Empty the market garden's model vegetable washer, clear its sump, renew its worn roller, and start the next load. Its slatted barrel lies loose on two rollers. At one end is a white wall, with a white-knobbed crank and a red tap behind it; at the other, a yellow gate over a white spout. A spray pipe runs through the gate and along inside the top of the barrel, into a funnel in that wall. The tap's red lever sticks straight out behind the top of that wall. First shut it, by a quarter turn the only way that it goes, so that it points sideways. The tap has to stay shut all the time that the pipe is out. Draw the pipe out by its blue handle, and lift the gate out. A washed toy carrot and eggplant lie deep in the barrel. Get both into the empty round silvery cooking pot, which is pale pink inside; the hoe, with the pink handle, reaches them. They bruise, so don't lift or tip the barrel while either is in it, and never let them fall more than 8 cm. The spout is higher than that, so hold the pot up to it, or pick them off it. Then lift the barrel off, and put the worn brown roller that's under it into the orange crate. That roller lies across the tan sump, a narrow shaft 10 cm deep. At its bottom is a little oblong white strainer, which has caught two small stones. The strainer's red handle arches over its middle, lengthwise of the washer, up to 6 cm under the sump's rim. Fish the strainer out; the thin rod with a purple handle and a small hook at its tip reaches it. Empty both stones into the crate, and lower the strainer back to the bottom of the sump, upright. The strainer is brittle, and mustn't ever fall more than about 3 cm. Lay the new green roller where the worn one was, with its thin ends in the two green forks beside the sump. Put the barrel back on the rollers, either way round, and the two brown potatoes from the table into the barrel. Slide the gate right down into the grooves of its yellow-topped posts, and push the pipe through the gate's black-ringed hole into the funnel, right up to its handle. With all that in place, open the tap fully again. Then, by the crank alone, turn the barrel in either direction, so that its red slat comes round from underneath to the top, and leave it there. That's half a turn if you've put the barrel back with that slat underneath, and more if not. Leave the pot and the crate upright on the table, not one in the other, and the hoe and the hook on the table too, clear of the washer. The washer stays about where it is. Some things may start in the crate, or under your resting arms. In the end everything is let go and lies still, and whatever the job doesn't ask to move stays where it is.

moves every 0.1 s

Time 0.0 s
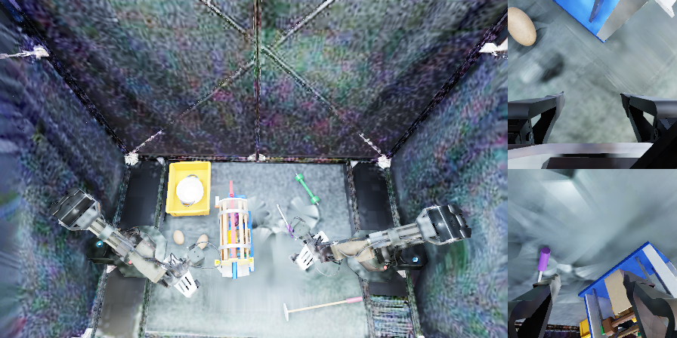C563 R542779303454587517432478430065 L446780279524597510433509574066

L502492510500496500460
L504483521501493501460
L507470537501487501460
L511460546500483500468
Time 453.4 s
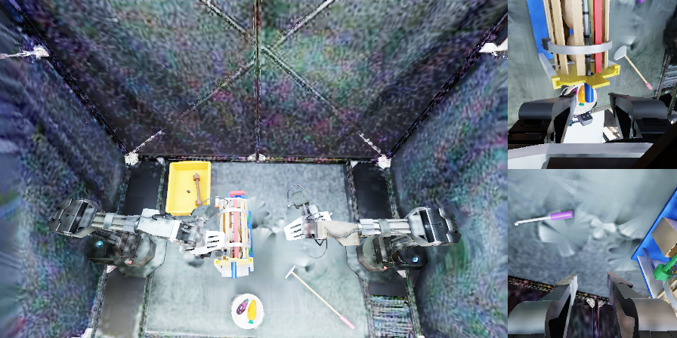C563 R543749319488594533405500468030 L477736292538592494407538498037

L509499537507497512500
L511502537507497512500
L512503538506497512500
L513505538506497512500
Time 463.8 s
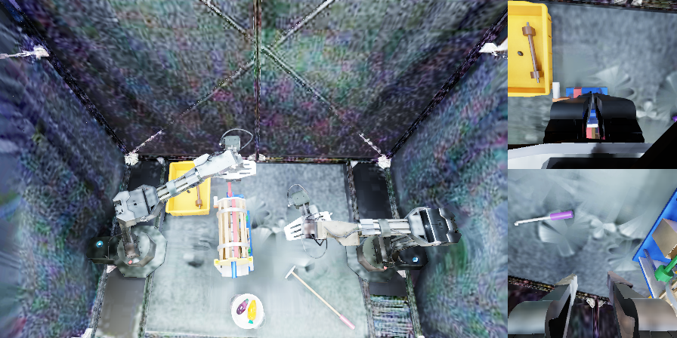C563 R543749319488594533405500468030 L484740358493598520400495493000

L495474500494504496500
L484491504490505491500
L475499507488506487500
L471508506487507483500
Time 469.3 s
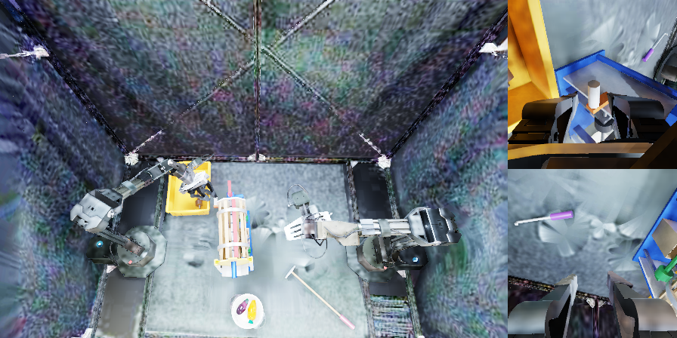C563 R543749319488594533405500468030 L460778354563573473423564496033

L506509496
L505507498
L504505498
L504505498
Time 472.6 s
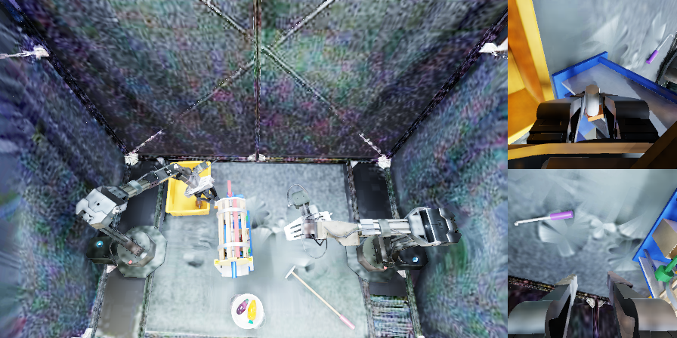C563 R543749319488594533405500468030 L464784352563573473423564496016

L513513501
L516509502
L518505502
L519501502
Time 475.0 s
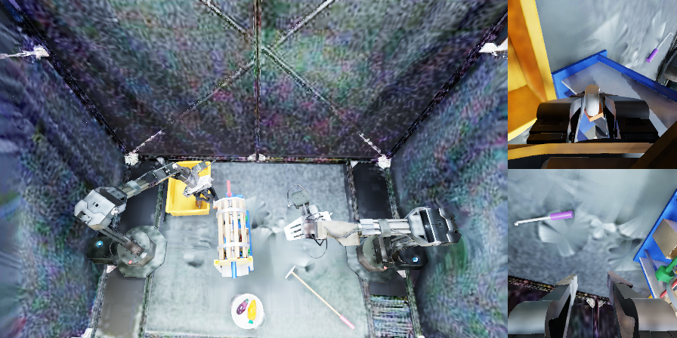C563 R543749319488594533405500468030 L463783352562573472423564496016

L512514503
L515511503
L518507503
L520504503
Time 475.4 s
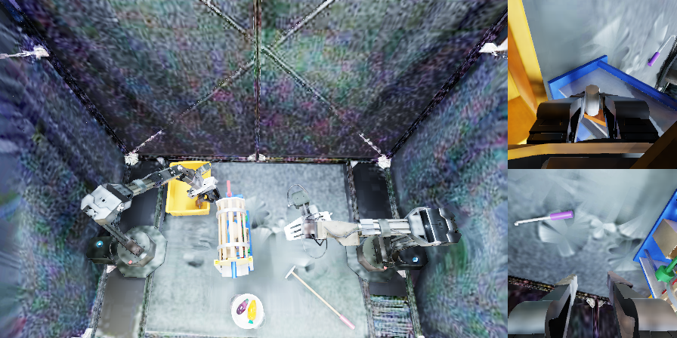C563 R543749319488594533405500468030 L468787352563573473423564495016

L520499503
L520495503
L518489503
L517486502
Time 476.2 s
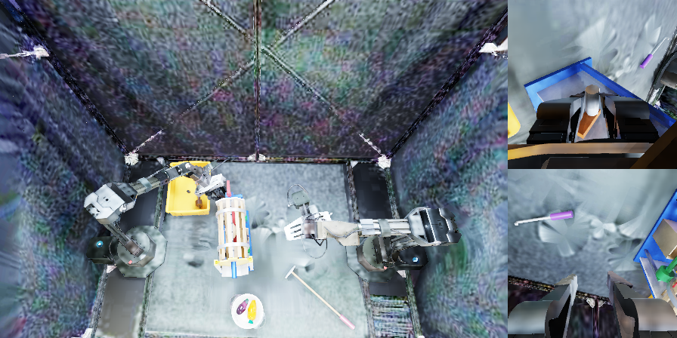C563 R543749319488594533405500468030 L475782353562574473423563494016

L495474501
L490479500
L486485500
L483490500
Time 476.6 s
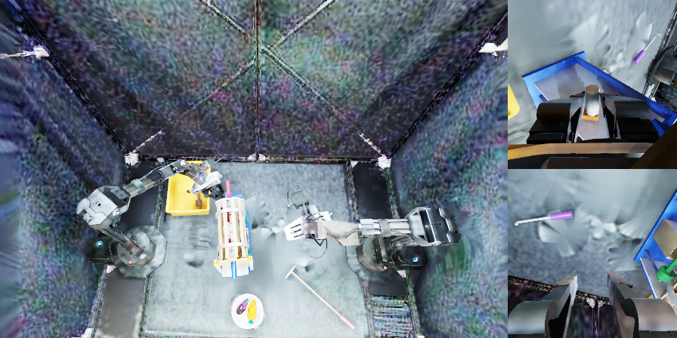C563 R543749319488594533405500468030 L472775352563573473423564495016

L482497500
L481502500
L483508500
L484513500
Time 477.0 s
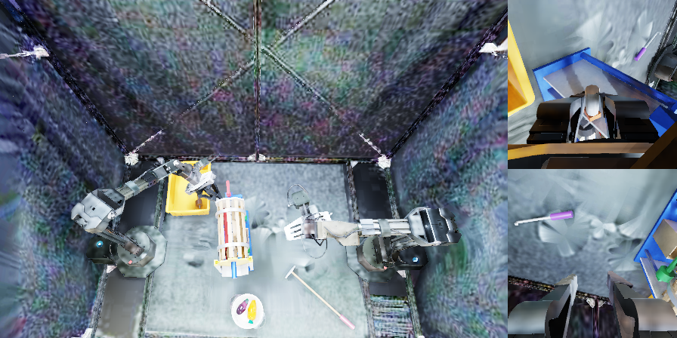C563 R543749319488594533405500468030 L466775352564572473424565495016

L488518501
L491522501
L498523501
L504519501
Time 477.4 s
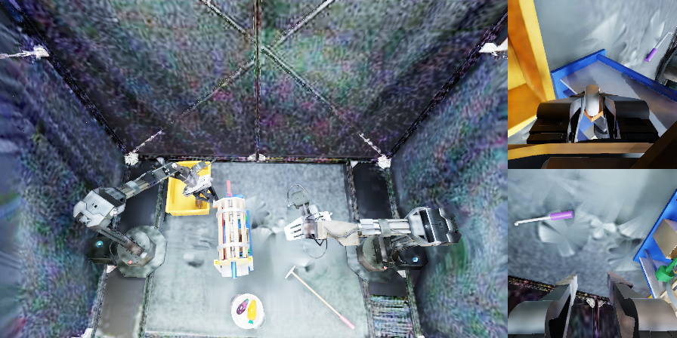C563 R543749319488594533405500468030 L463782352562573472423564496016

L509516502
L512514502
L515510503
L518507503
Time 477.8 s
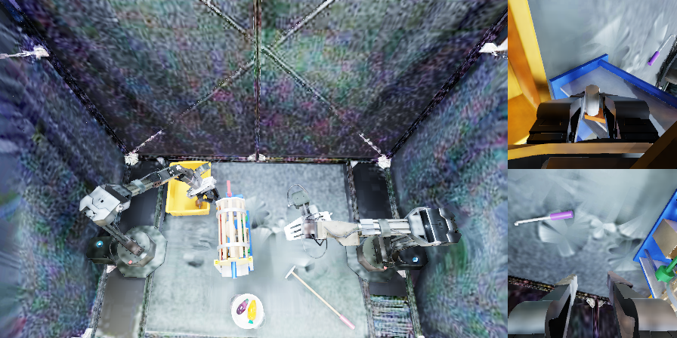C563 R543749319488594533405500468030 L467786352563573473423564495016

L520502503
L520498503
L519494502
L519490502
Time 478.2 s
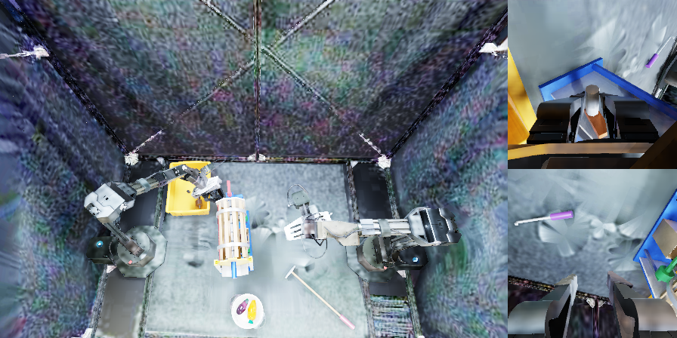C563 R543749319488594533405500468030 L471786352562573473423564495016

L516485502
L514481503
L510478502
L506474502
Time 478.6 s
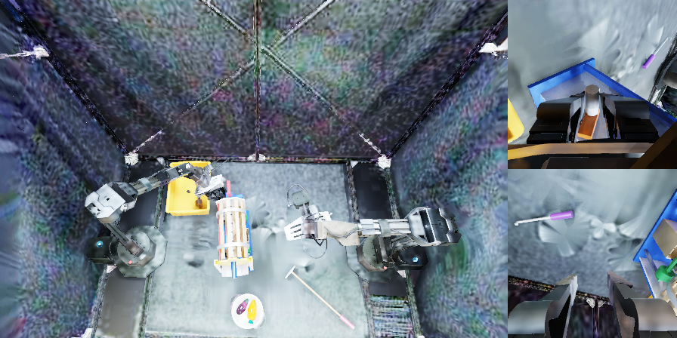C563 R543749319488594533405500468030 L475783353561574472422563495016

L499474501
L495474500
L489480500
L487485500
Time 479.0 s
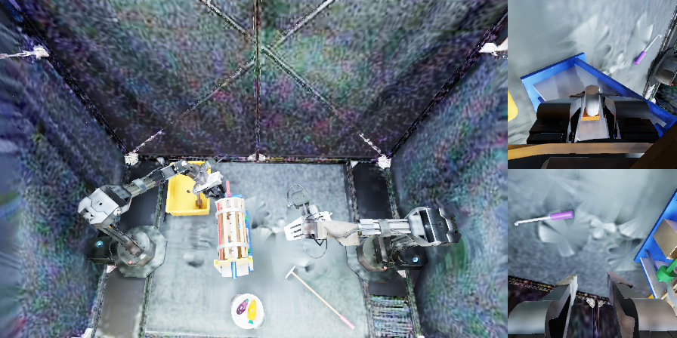C563 R543749319488594533405500468030 L473776352563573473423564495016

L489491501
L490496501
L490498501
L490499501
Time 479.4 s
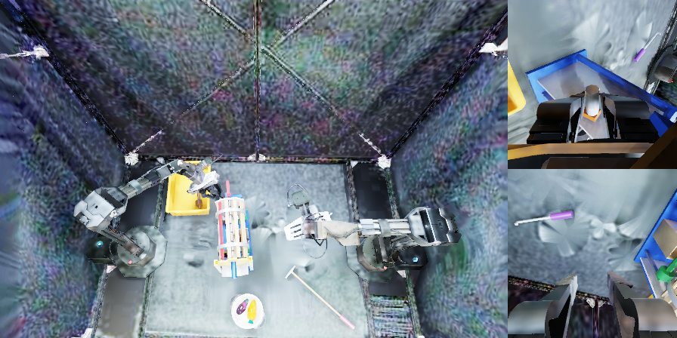C563 R543749319488594533405500468030 L470775352563573473424564495016

L491501501
L492502501
L493502501
L493504500
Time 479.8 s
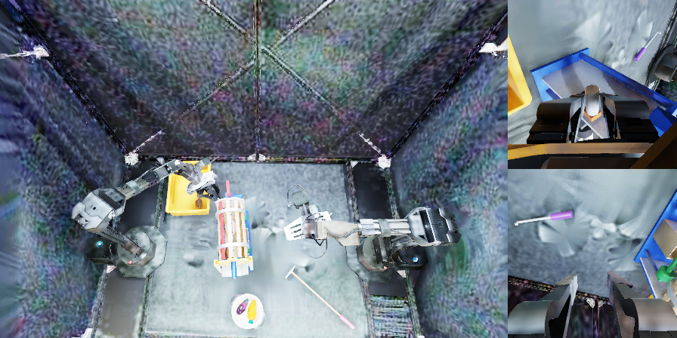C563 R543749319488594533405500468030 L468774352563572473424565495016

L493505501
L495504501
L497504501
L497504502
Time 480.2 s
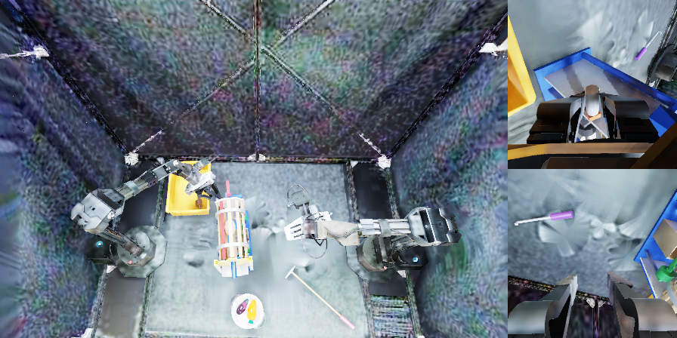C563 R543749319488594533405500468030 L467775352563572473424565495016

L498504501
L498503501
L498503501
L498503501
L498503501
L496503501
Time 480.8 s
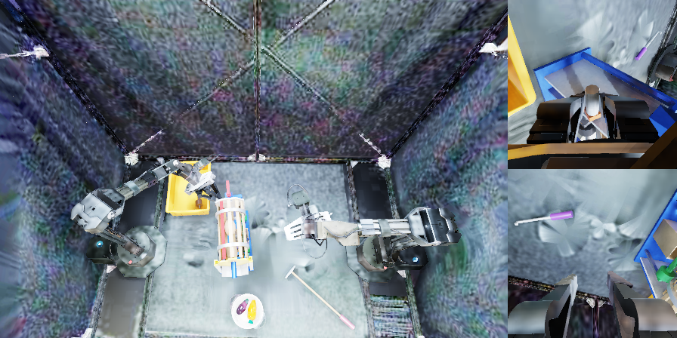C563 R543749319488594533405500468030 L467775352563572473424565495016

L495502501
L491506500
L489509500
L491512500
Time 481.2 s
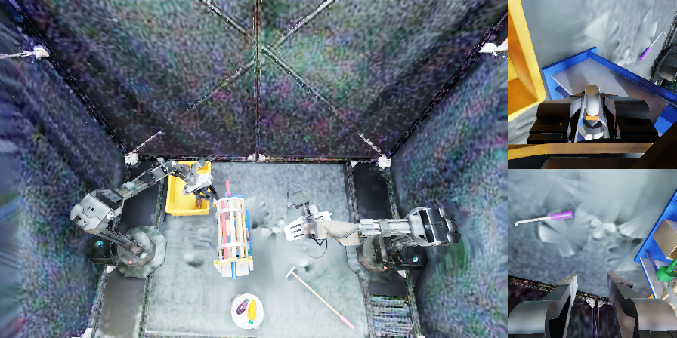C563 R543749319488594533405500468030 L464777351563573473423564495016

L493514501
L497516501
L500515501
L501511501
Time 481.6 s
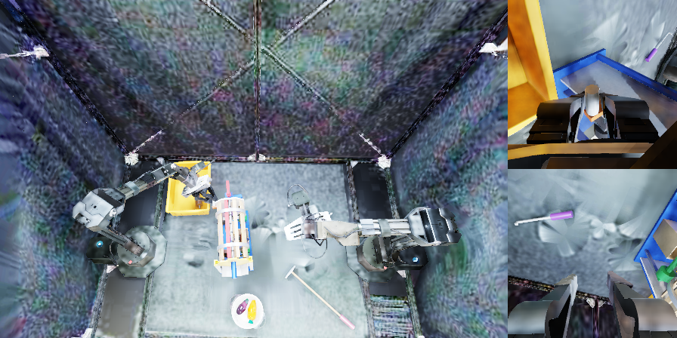C563 R543749319488594533405500468030 L462782351563573473423564495016

L503509501
L504508501
L504508501
L505507502
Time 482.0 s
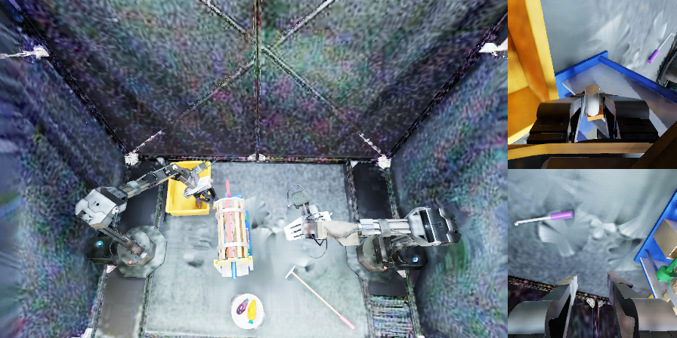C563 R543749319488594533405500468030 L463784351563573473423564495016

L504505501
L505504501
L505504502
L505504502
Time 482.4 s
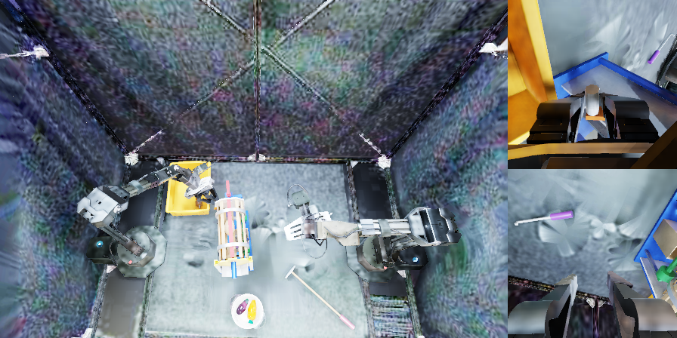C563 R543749319488594533405500468030 L464785352563573473424564495016

L504503502
L503502502
L502501502
L502501501
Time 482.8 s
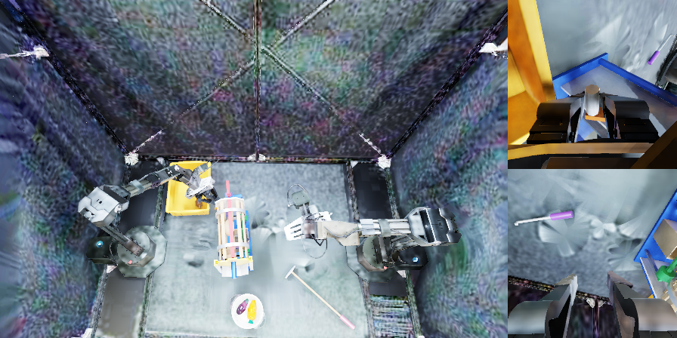C563 R543749319488594533405500468030 L465786352563573473424564495016

L502501501
L502501502
L502501501
L502501501
L502501502
L502501502
L502501502
L502501501
L501501501
L502501501
L502501502
L501501501
L502501502
L502501502
L501501501
L501501501
L502501501
L502500502
L502501501
hold
L502500502
L501500501501501500514
L502501502500500500514
L502501501500501500512
L502499501
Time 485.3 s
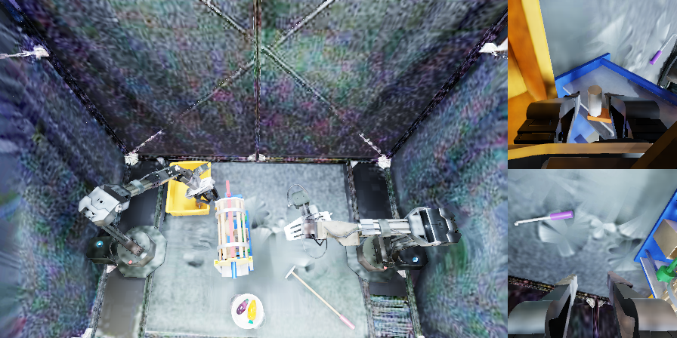C563 R543749319488594533405500468030 L464786351562573472423564495028

L502498502
L503498502
L503498502
L503498502
L503498503
L497491505
L490485508
L484474512
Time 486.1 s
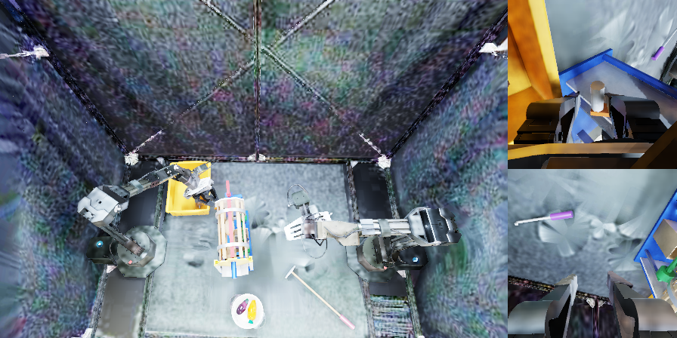C563 R543749319488594533405500468030 L462785351561573470423563496028

L481466516502498499500
L482459515502498499500
L484456513
L488461511
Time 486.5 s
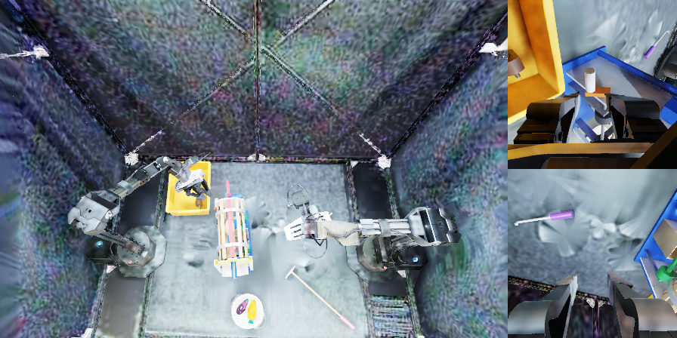C563 R543749319488594533405500468030 L455773354561573471422563495028

L490467510
L496479509
L499487507
L501492506
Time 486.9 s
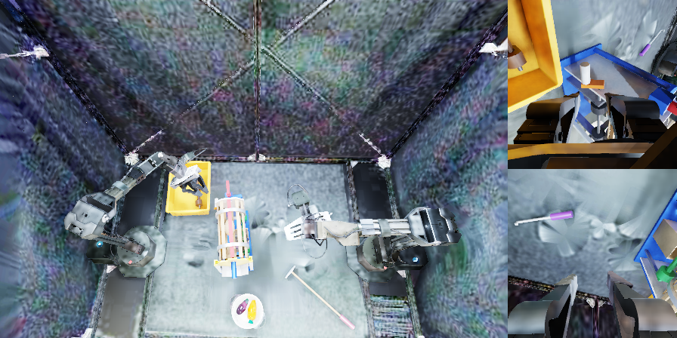C563 R543749319488594533405500468030 L453768355561574471422563496028

L502493506
L502493506
L502493506
L502493506
L502493506
L502493506
L502494505
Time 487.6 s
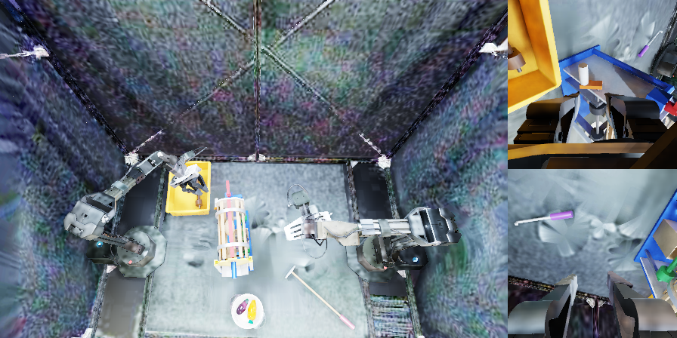C563 R543749319488594533405500468030 L453767356562574472423563496028

L501497503
L501498502
L501498501
hold
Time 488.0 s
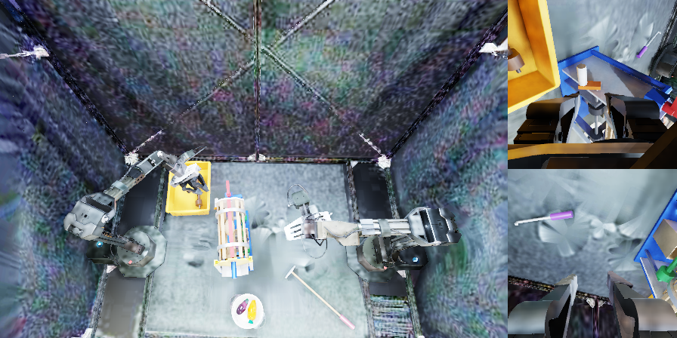C563 R543749319488594533405500468030 L453767356562573472423564496028

hold
hold
hold
hold
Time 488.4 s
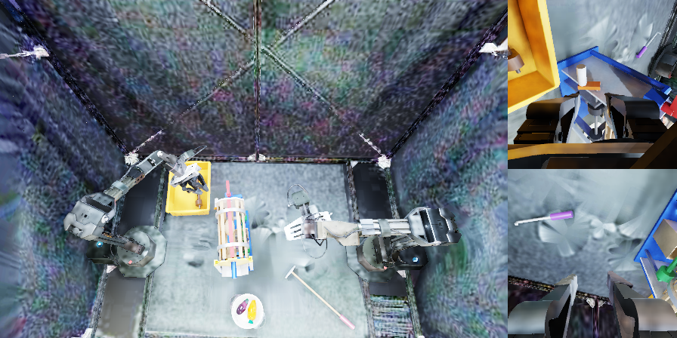C563 R543749319488594533405500468030 L453767356562573473423564496028

hold
hold
hold
hold
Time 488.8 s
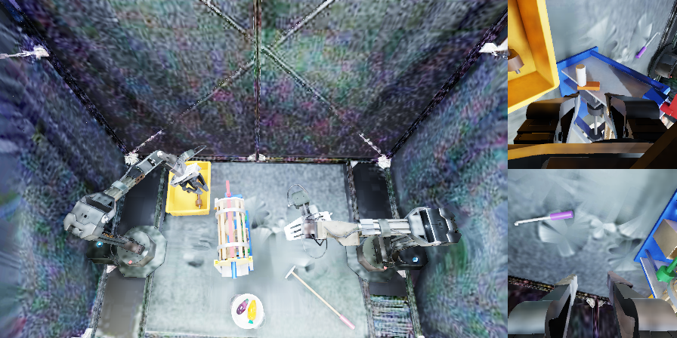C563 R543749319488594533405500468030 L454767356562573473423564496028

done
